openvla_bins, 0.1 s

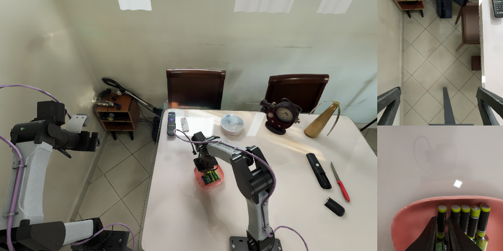R 78 223 940, -3 59 80, 93 -29 24, 13. L -391 66 702, 1 19 98, 100 5 -2, 90. Camera 885, 0 -64 -76

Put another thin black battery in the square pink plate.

133 125 120 127 121 119 37 128 128 128 128 128 128 255
